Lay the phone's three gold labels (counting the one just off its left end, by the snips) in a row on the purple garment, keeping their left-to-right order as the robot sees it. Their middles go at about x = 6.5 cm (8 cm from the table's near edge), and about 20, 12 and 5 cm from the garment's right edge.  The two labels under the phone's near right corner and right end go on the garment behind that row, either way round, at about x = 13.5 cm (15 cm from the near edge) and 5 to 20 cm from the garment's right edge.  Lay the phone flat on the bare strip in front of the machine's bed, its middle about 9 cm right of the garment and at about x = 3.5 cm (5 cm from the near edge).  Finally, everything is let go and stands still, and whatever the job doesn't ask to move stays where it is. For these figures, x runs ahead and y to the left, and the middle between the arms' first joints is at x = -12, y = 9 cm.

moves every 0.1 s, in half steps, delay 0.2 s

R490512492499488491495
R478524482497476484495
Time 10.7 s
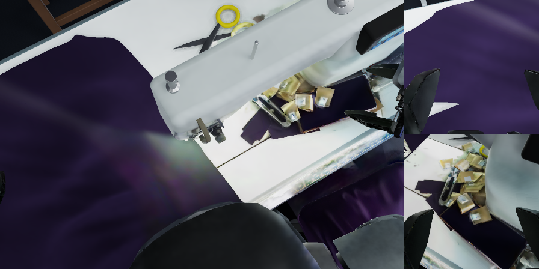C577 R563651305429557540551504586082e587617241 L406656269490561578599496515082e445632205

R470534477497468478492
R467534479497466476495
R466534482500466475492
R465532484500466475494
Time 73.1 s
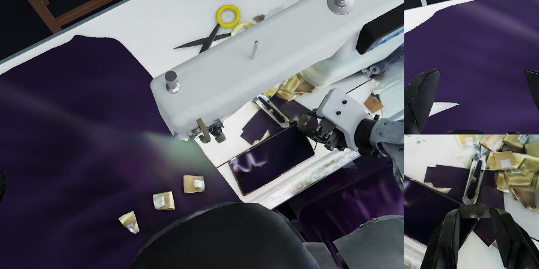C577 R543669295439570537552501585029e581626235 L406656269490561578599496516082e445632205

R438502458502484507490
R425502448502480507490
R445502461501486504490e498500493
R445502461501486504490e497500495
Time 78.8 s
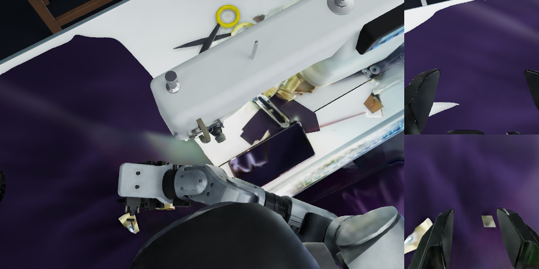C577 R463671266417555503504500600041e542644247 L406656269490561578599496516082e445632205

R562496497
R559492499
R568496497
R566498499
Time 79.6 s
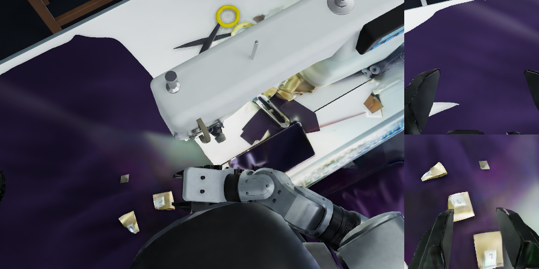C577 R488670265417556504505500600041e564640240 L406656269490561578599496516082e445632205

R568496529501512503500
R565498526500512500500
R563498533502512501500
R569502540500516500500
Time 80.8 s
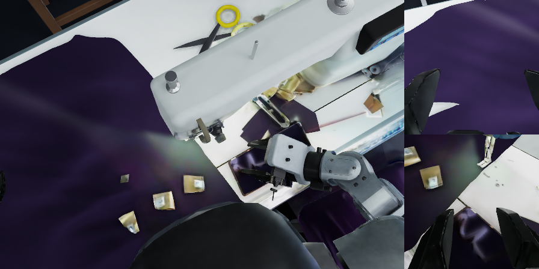C577 R519669280419554523528501596041e578628231 L406656269490561578599496516082e445632205

R570506531497518491500
R580506533497520489500
R595508538496526486500
R575506529497520491500
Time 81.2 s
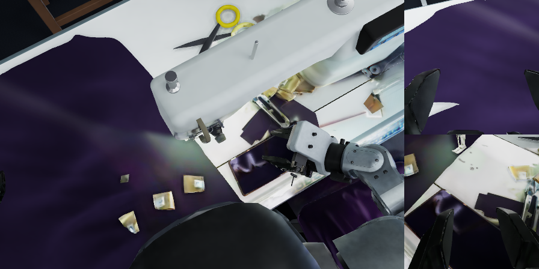C577 R529669286423556530537501593041e580627231 L406656269490561578599496516082e445632205

R576504531495520490500
R584506534494524487500
R597508538494528485500
R577504529496522488500
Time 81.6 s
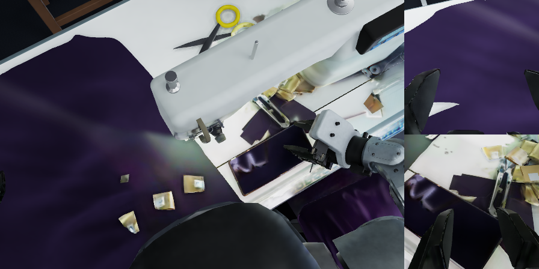C577 R540670291429560537547501588041e581625231 L406656269490561578599496516082e445632205

R579504530496522488500
R585502535496524488500
R599504539494528487500
R577500529495520490500
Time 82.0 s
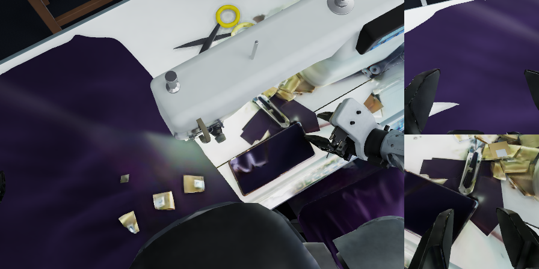C577 R551672296437565543557502582041e582624233 L406656269490561578599496516082e445632205

R577500529495522490500
R586500533495524490500
R586498533496524488500
R583498529495522490500
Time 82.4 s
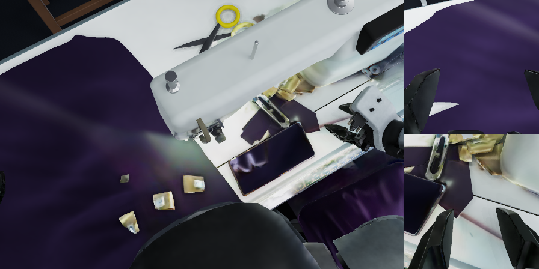C577 R561673301445569546566502575041e583623236 L406656269490561578599496516082e445632205

R575496527495520490500
R572496524495520490500
R560494518496516492500
R554492516498514493500
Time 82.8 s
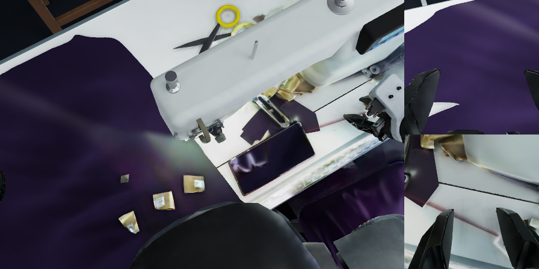C577 R572674306453574549574502567041e584623240 L406656269490561578599496516082e445632205

R549492516500514494500
R546490515500512494500
R544490514500512494500
R542490512500510494500
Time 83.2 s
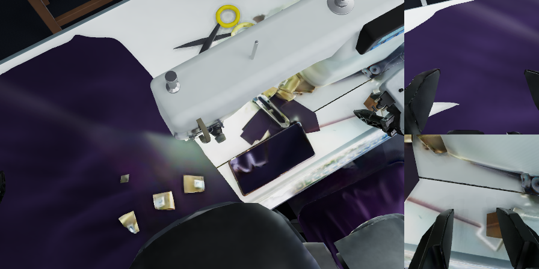C577 R576675307456575549577503564041e584623243 L406656269490561578599496516082e445632205

R542490512500510494500
R542488512500510494500
R536488512502508494500
R531488508502506494500
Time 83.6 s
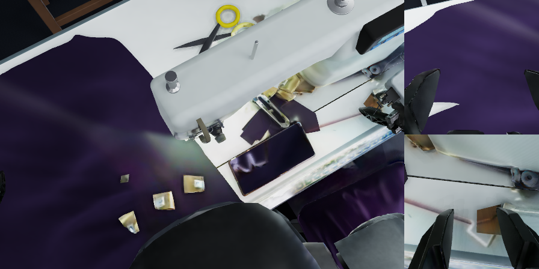C577 R579676308459576550579503561041e584623244 L406656269490561578599496516082e445632205

R527488507502506494500
R525486506502504494500
R525486506502504494500
R525486506504504495500
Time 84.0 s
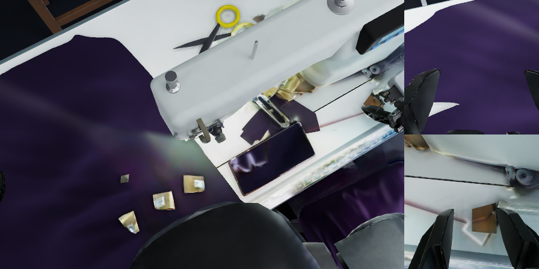C577 R580676309459577550580504560041e584622245 L406656269490561578599496516082e445632205

R520490504503504497500
R512494502
R506498500
R504500499
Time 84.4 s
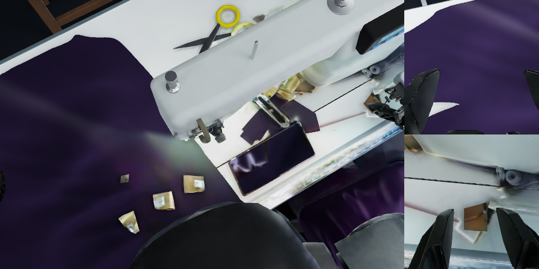C577 R582674310461576551581501559041e584622245 L406656269490561578599496516082e445632205

hold
hold
hold
hold
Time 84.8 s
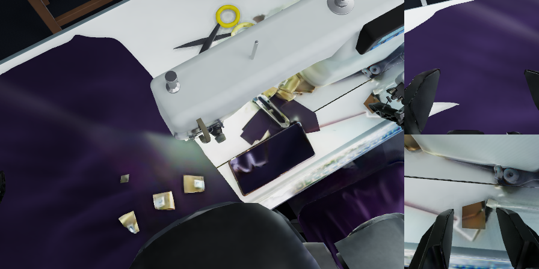C577 R583674310462577552581501559041e584622245 L406656269490561578599496516082e445632205

R501520498
R504542495
R503550491
R502548488498498499500
R499530489
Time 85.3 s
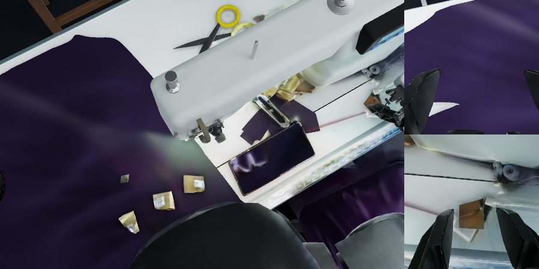C577 R584677310462576552581500558041e583623246 L406656269490561578599496516082e445632205

R496516492
R494512492
R494512494
R494510494496500501460
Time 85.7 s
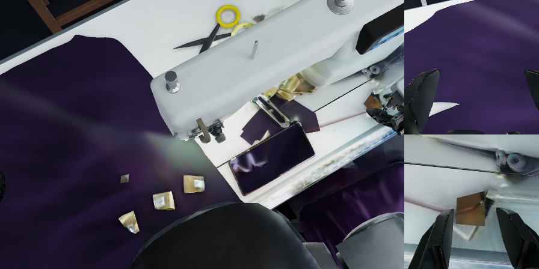C577 R584681309462576553580499559041e582625248 L406656269490561578599496516082e445632205

R494512492496500501460
R499510496496502501473
R497510495497502501473
R498510493496502501473
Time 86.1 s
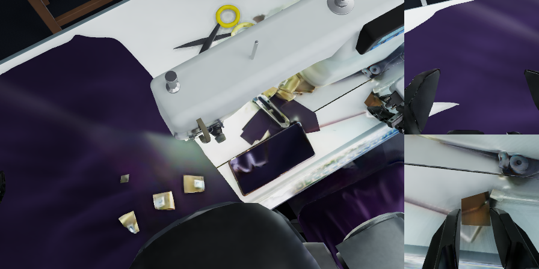C577 R584681309461576552580500560027e582625248 L406656269490561578599496516082e445632205

R496502499
R496498505
R495484503
R496474501
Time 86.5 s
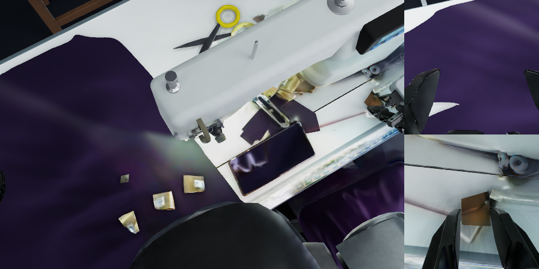C577 R584681310461576552580500560027e582625248 L406656269490561578599496516082e445632205

R496460501
R495448509
R495460509506498502490
R494476511506498502490
